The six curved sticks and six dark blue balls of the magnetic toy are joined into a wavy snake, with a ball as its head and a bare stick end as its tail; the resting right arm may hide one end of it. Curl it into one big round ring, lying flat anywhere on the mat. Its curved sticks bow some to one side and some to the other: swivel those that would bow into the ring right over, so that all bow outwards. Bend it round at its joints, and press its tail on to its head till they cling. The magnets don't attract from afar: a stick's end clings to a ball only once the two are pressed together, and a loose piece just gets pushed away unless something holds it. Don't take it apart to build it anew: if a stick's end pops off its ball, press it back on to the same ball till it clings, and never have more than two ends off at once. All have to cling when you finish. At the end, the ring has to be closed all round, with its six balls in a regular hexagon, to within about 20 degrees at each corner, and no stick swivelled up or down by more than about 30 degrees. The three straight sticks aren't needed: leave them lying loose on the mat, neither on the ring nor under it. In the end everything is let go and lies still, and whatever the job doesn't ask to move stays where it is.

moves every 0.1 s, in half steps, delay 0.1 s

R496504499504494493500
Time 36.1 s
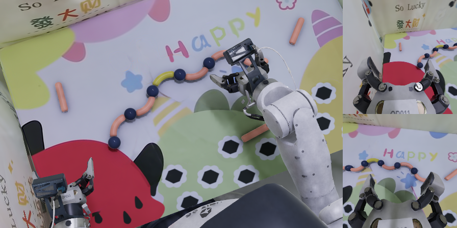C577 R541787347456556570586504550127e598781242 L436777284477525594597497524126e471752150

R490510497506488485500
R485516494509480480500
R483516493510476476500
R483516493512476472490
R481514493513476473490
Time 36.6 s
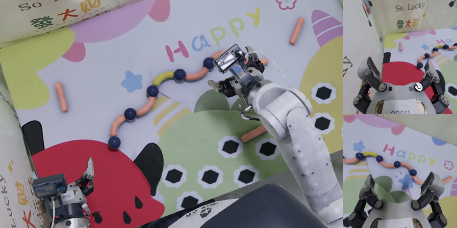C577 R538791346456558568575483563124e603780245 L436777284477525594597497524126e471752150

R481516493513476474480
R483516493513478474485
R483516493513478474478
R481516493513476474485
R485516496513476473479
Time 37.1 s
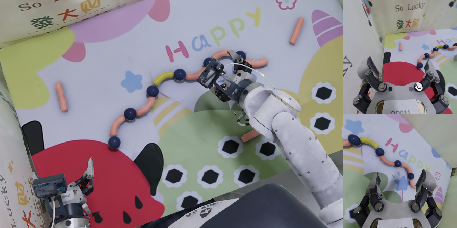C577 R535794345456560566557462573096e609779250 L436777284477525594597497524126e471752150

R485516496513476473486
R485516494513476474480
R487516494515476475486
R489518495515476475480
R489520495513476474486
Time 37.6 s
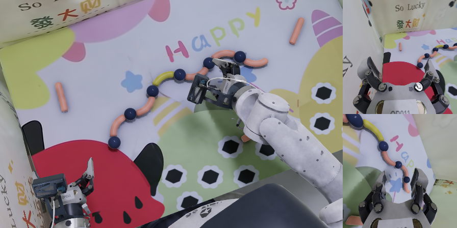C577 R532798344456562565529441575065e614776256 L436777284477525594597497524126e471752150

R489518495513478474486
R488518497515478475492
R489518495515476475500
R491518496512478476500
R494512498508486486500
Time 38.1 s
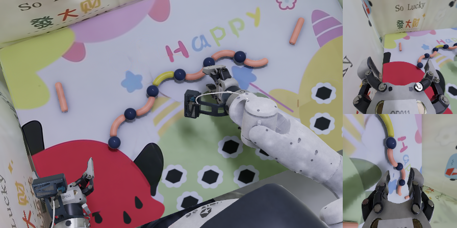C577 R530802344458563565499428570049e618773262 L436777284477525594597497524126e471752150

R494510498507486487500
R495510497509484482500
R495512497508484484500
R492510498508484486500
R494512498508486484500
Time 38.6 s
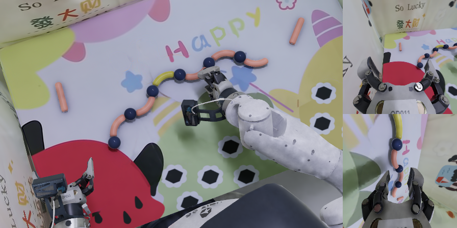C577 R529804343457564564480424562049e620771266 L436777284477525594597497524126e471752150

R496506499504492491500
hold
hold
hold
hold
R492524514502498499488
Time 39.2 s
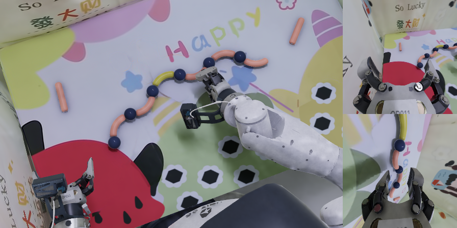C577 R528805343458565564473424559049e620770268 L436777284477525594597497524126e471752150

R484548531502498501488
R484548531500500500492
R485536527
R487524519500500500495
R490520514
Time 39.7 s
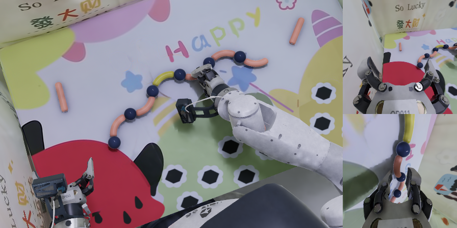C577 R525814350457564564472424558036e616771270 L436777284477525594597497524126e471752150

R495512505500500500492
R496506499499500502494
R497502497501500502478
R501502498500500500480
R501496496500500500489
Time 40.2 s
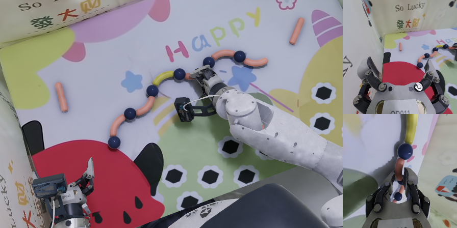C577 R524816351457564564472423558020e615771271 L436777284477525594597497524126e471752150

R501490496500500500489
R506484502497502497489
R510482509493504496490
R514480518489510495490
R519484522485512494490
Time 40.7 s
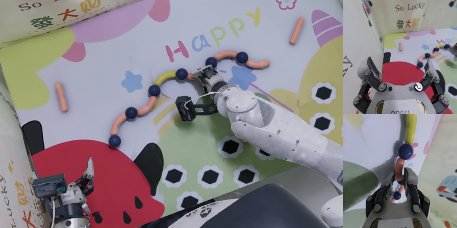C577 R527815351462570561470429564020e613771273 L436777284477525594597497524126e471752150

R524484527479514492490
R531484531474518489490
R529480532473520491490e465488545
R527482530473520493490e475478555
R531484531475518491490
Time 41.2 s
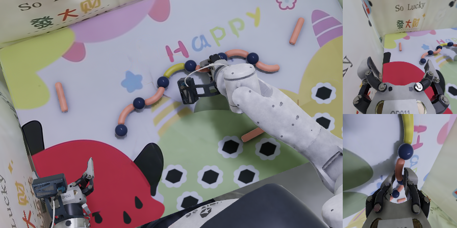C577 R534812355477586545476450583020e605770279 L436777284477525594597497524126e471752150

R526486527473518493490
R523486523472520497490
R525486523472520497490e503444569
R524490519470518496490e532412589
R537488524473518491490
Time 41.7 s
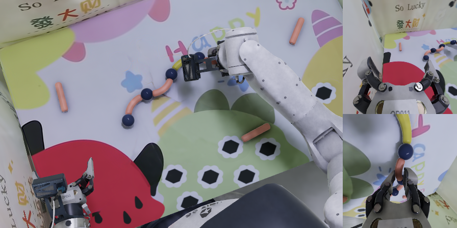C577 R539809359485597521489477597020e600761293 L436777284477525594597497524126e471752150

R532490519474518495490
R527492515472518497490
R526494511471518499490e497432545
R528494512473520499490
R528496505471520501490
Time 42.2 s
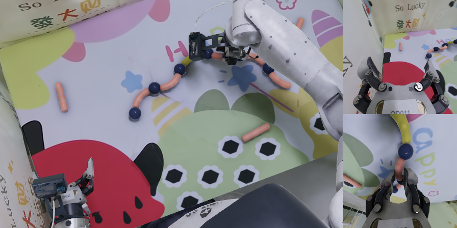C577 R544808360486599498503502600020e601745306 L436777284477525594597497524126e471752150

R519498499470518503490
R516498496472516505490
R517500492472516505490
R515506491476514504490
R513510491481512503490
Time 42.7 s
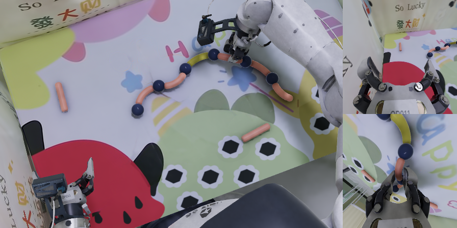C577 R547807358477593472518533593020e597735311 L436777284477525594597497524126e471752150

R509512490486508505490
R508512492491506502490
R502510494494504500490
R501508496
R499504498e497482505
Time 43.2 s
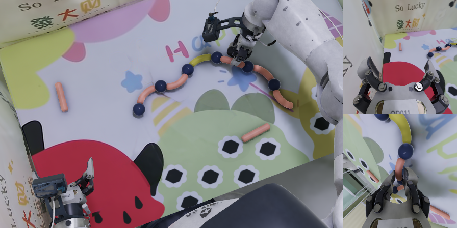C577 R549809357473590466522540589020e595733312 L436777284477525594597497524126e471753151

R498504499e498480508
R508502502501498496520 L518512519491502502500
R504500501501498498520 L533522538484504506500
R498498499508498500520 L546520553483508508495
R498498501516500502509 L549522556481510508495
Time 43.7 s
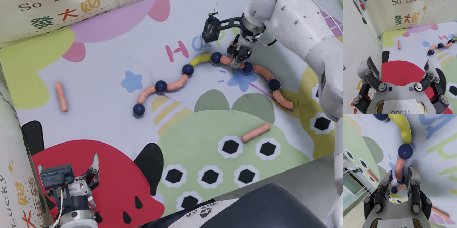C577 R548810357473590467522539589038e596730313 L439781288477533592597502523125e470756155

R501496498516498502500e548472498 L546518552482510506500
R501494498520498501500e555468496 L546518552484514506481
R504494499529496499500 L548520554481516508481
R503494497522496502500 L538516545486514507489
R498494491524498502500 L539514548486518507482
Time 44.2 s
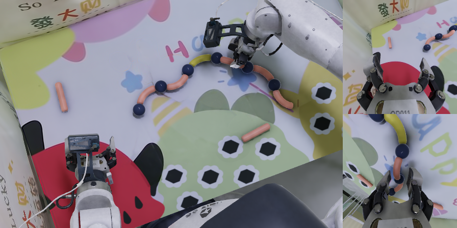C577 R549809358472595486521521595044e609726311 L450786300484548587599512511104e464765170

R499496498532500502500 L543524549480522507484
R499496489520496503500 L529512539488516505490
R497496489522496502500 L529514539489516503484
R499496498534500503500 L539526541480524505485
R497496487536498503500 L541524550480528505479
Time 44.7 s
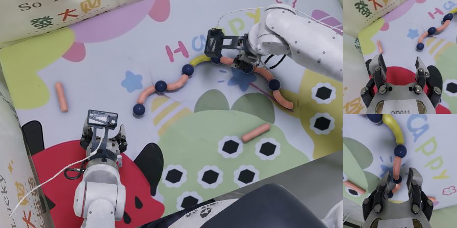C577 R549808358470594515521492597044e622724305 L460793311498562578598517489075e459770187

R500500484534496503500 L537522549480528505486
R498502483534496503500 L533524546478528505481
R500504485534498503500 L534522544481528503487
R496506482534498503500 L530522543481528503492
R498508483535498501500 L529524539479528503500
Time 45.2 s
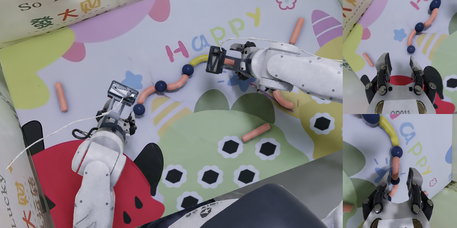C577 R549808357468584544521461590044e630725299 L468798322513575565592515463050e455770206

R498510483535496501500e516524479 L527522540479528501500
R498510483531498502500e511524482 L526520536482524499500
R500510484516500502500 L512510524487514501500
R499508489516498502500 L512508518489514501500
R501506496520498501500 L516510519488516499500e484478545
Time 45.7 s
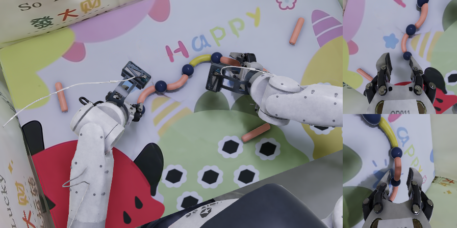C577 R548809356466568565521438576044e633729296 L474803330525584548582508444049e453767223

R501512488515498500500 L514510518490514499500e482476545
R499508489512500501500 L505510514491510502500
R496506493508500502500 L504506507494506500500
R496508493506498500500 L506504508496506501500
R497506495508498500500 L508504508494508500500e485480527
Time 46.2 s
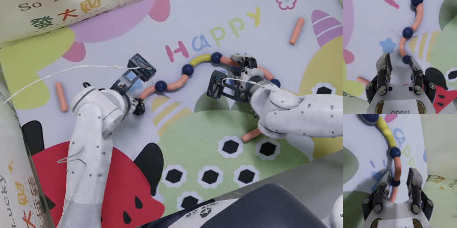C577 R549810355465558573521429567044e633731295 L477805333530587539576503436049e451762232

R500508494508500500500 L510506511492510500500e482476530
R499506496510500501500 L503506511493508502500
R499506496508500500500 L504504507496506501500
R502508494 L503502503
R499506496 Le488492505
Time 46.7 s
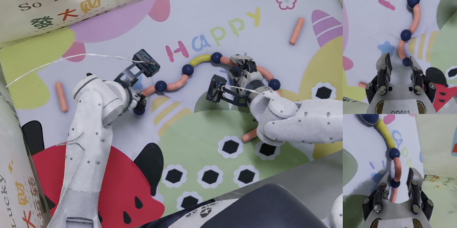C577 R549810355465552578522423561044e632732295 L478807336532589532572499431049e450758238

Le489494503
hold
hold
hold
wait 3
R501502502500500500493 L508528508488504505488
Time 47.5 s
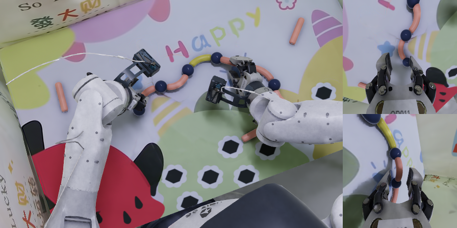C577 R548811355465552578522424561044e631733295 L478807336532589532572499430049e450757240

R501502504500502500493 L517554515479508511488
R499502504499502502495 L519554513483508510492
R498502501 L513544512490504506500
R499502504499502502500 L509534506495502503495e503482521
R499500504 L509524504e496486514
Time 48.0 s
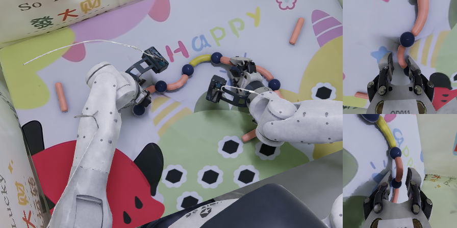C577 R549812355466552578523424561037e631733296 L483818339529594520569494428035e454752248

R499500504500502500500 L499512502499500502493
R499500504500504500500 L498504499499500502495
R497500503 L500498500500500500478
R497500503501502502500 L500498500500500500480
R499500504 L501492502500500500489
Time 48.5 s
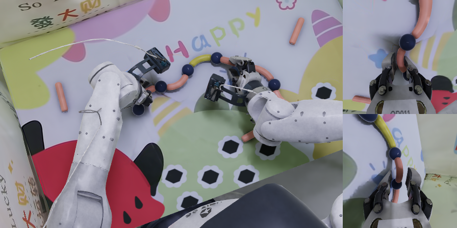C577 R548812356467552579524424560037e630734296 L482820339528594520569494428020e454751249

R499502504 L501486502502500501490
R499500504499502502500 L503486497499494498490
R499500504 L507492489496488493490e489500495
R497500503 L511500480492480490490e488510484
R499500504499502502500 L513504474492474492490
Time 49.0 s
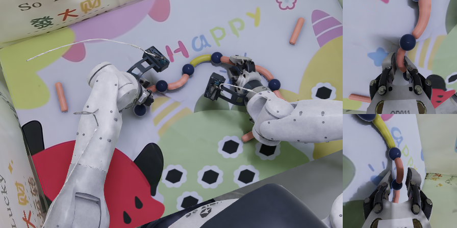C577 R548813357468552579526424560037e629734296 L483818337530593520574491433019e453752248

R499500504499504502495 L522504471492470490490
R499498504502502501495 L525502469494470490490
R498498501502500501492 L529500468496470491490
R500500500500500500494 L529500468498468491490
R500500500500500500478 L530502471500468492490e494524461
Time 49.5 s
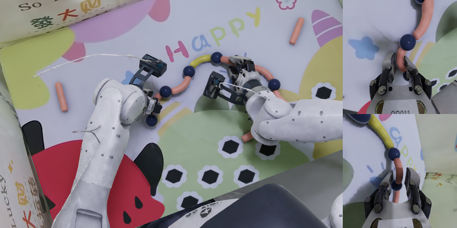C577 R548813357469551580527424559028e629735297 L489819329530592524590481460019e453759239

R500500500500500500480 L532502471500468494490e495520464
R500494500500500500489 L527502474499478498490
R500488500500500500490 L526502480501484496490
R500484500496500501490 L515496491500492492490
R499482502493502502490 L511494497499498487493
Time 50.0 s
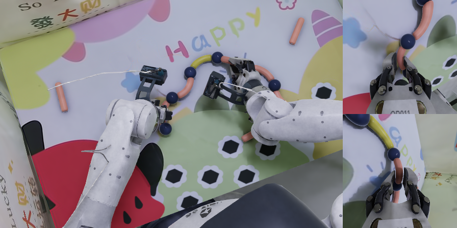C577 R549812357469552580527424560019e629734297 L494818324528591530595478478016e453763232

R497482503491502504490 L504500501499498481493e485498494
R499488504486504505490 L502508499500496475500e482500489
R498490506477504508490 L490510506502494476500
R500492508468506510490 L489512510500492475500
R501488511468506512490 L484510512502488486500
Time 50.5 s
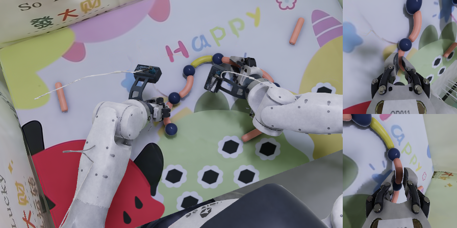C577 R549811356470564570532438571019e631731296 L496817326546582533589459480007e451763231

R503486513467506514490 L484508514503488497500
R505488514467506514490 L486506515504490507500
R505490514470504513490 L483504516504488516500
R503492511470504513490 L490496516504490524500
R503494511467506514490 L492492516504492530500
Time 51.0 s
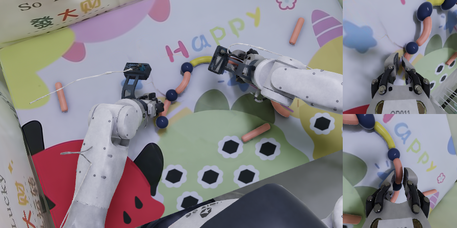C577 R549810356462581544541472587019e633728296 L490819330535584541594467489006e452763231

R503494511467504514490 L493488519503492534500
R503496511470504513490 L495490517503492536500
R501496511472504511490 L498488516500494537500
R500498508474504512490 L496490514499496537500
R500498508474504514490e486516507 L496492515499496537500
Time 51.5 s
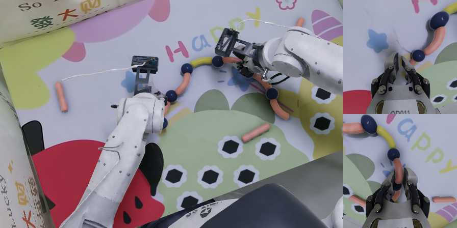C577 R549810356454586522545501589019e631728298 L487816334505590544600496497006e455761237

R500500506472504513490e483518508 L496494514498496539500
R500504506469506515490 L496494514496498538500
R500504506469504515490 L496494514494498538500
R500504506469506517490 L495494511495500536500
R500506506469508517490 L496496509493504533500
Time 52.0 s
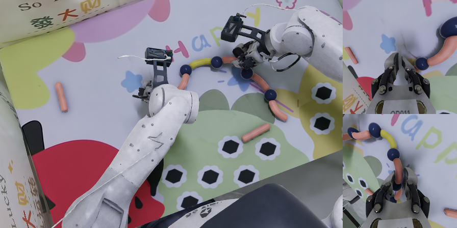C577 R549810356443582499545533583019e625731301 L485813337472587541595531500006e462754248

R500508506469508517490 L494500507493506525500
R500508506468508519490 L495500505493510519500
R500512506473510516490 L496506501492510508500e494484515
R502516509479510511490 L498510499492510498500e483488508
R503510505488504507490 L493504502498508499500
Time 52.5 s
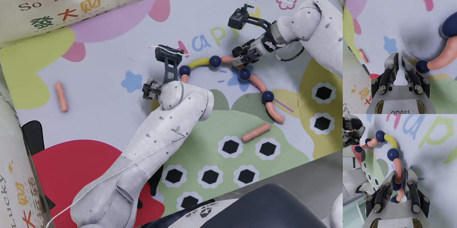C577 R548811357429568480542563566019e615737305 L485813338463585537589544489006e466750254

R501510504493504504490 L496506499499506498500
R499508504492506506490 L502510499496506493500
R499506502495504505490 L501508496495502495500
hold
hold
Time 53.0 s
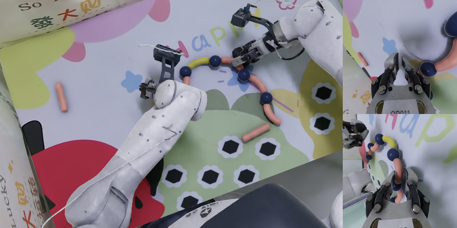C577 R548813357426564479541567561019e610740306 L484814339466586537590541486006e464750253

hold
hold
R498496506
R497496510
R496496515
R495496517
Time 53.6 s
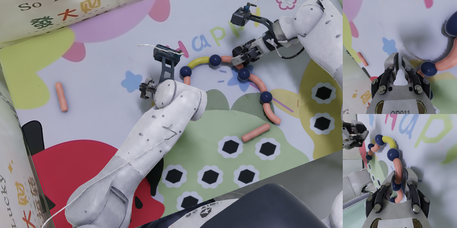C577 R548813358426564479541568561019e608740306 L484814339466587537590541486006e464749254

R496500515
R498502514 Le488492505
R500504508 Le488490507
R500504506 L492496506
hold
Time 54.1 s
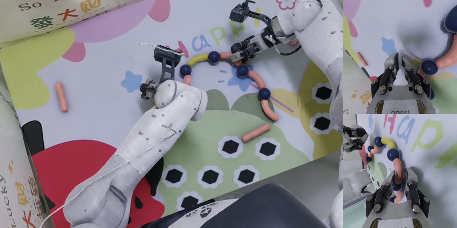C577 R547814361426564479541567561019e603741308 L484815338466587537590541486006e463749254

hold
R499496498500500500520 L505490497502504494500
R497494495500500500520 L510480494503506490500
R518482494503500490515 L518474494504510486500e460492496
R540470496503500480500 L523474492502512484500e458492495
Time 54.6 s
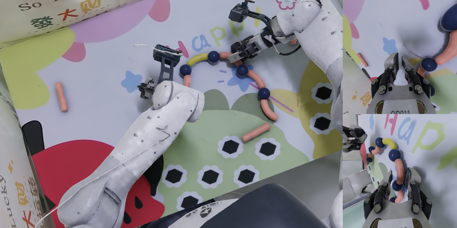C577 R548813360428566480544566561037e607738307 L486812337474589538592535482006e459749253

R547462486503500472500 L519470499504514486507
R545466472504500468500 L525472498504514485507
R538470456505500466500 L529474499503512482512
R536474451505500464500 L532478498500512484509
R529476444507500467500 L535478499500512484514e482486506
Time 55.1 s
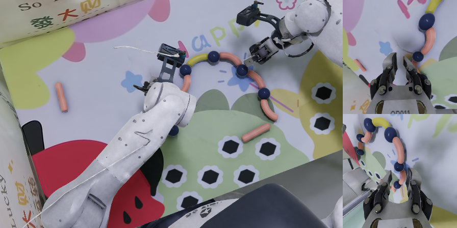C577 R559805354448584483561550561038e623730303 L491806338489590543593525473017e452748252

R528478439507502467500 L539478500498514483510e485484509
R526482434505502466506 L540476504496516491517
R522484433507504467506 L551478503494514492513
R520486433509504465506 L552484506492512500514
R518488432509504467500 L544492505490510506509
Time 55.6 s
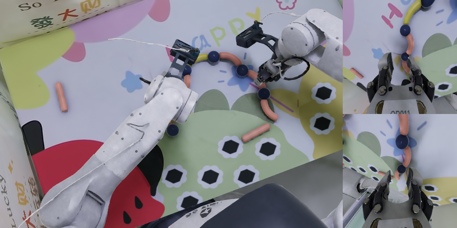C577 R565801339478597491576523560044e633723297 L502802338503592539591514461042e453745254

R507492456505502483500 L526498503493506504505e520470528
R505496464506502485500 L514502502494504509500e514468526
R514498464511504480500 L503504503494504515500
R507498458509502482500 L510504501493504511500
R505498474505502489500e499484504 L506502500497502505500
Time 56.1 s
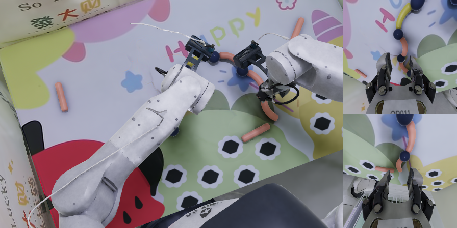C577 R568800328497600499581503558046e635722296 L507801339498594533588518455048e459739261

R503500480507500489500e496482507 L504502499496500507500
R506500485510500486500 L502504499496502509500e512472518
R503502480507500489500 L504504501498502508500e509468519
R503502482506500491500 L497502505499500510500
R502502484506500491500 L499502502498500508500
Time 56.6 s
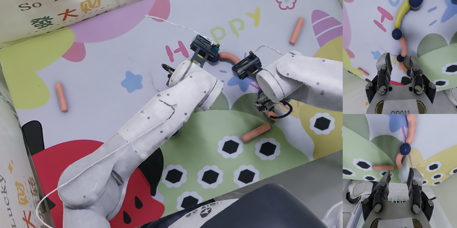C577 R569800323508600506582490556046e634719297 L508802340493595531586522454048e463735264

R501502488505500495500
R502506492510500492500e491482512 L500504500497502505500
R504510493515500490500e485480517 L500506500496502509500e519474515
R504506493511496490500 L501504498497500510500e515472514
R501504496503498495500 L493498504502500507500
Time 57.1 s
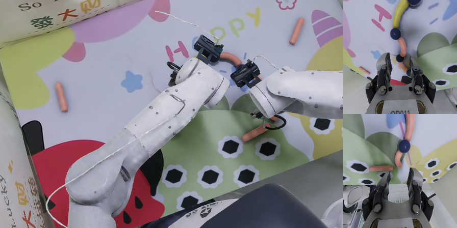C577 R569801321515598515581479555046e632717299 L509803340488595528584525452048e467732266

hold
hold
hold
hold
hold
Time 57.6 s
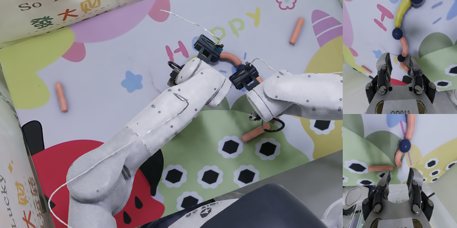C577 R569802320516597516581478555046e632717300 L508802340486595529584526453048e467730266

hold
hold
R505526503507496506490 L503526503503490505488
R507548504513494507491 L505548505506482510488
R512550493507494504494 L507550498502484507493
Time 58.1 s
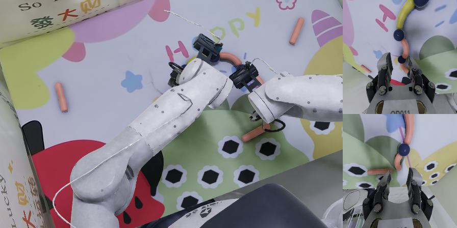C577 R569806322513597522580477555038e633718299 L509806341481593530586530459038e471731266

R508540494503496503500 L500542500501490504500
R506534500503498503500 L497536505501492504500
R508528500 L498532501501494504500
R506518500 L498520499
R504516501500500500495 L498518499500498500495
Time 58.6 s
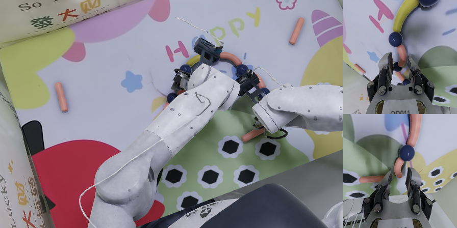C577 R571814322510596525579477556037e634721297 L509813342477592531587534465037e480733265

R502516501499500502495 L499516502500500500495
R501516498 L500518500
R501510498 L501512498
R498504499500500500495 L501508496498500499495
R496500499500498500495 L501504496500500500495
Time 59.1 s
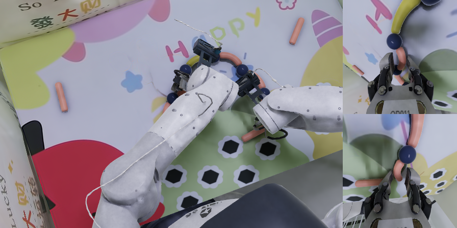C577 R571817322510596525579477556032e634722297 L508816342477592531587534465031e482734264

R498500499500500500478e503510495 L503502497500498500478
R499500498500500500480e503510495 L503502497498500499480e503494503
R499494496499500502488 L503496497498500499484
R501486498500500500488 L501488498499500502485
R500490500500500500488 L501490498500500500485
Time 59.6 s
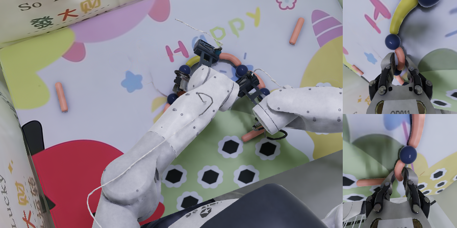C577 R571816322510596525579477557022e634723296 L509816342477592530588533465025e482734265

R499496502 L499496502
hold
hold
hold
hold
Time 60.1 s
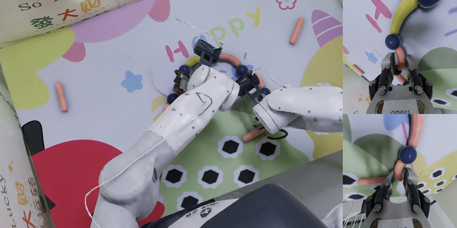C577 R571815322510596525579477556022e634723296 L509815342477592530588533465025e481733265

hold
R503492503497498503490 L497492497499504502490
R509486504494496507490 L494484492498510501490
R516486510492498514490 L489486487492514500490
R518490511489500520490 L484492481490518499490
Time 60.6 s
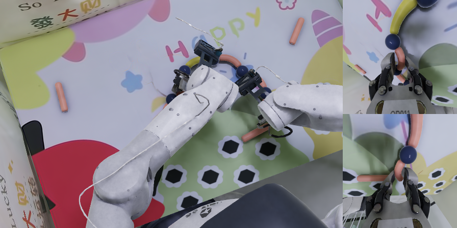C577 R572813322503598520579485560022e638722292 L508814340478593529585533459025e477733265

R521492516485504525490 L485494477485516494490
R518490519482506528490 L486492474480514491490
R517490523484512529490 L492488477479506484490
R511492521485516527490 L495488480478500480490
R506494516485518527490 L496490482479496476490
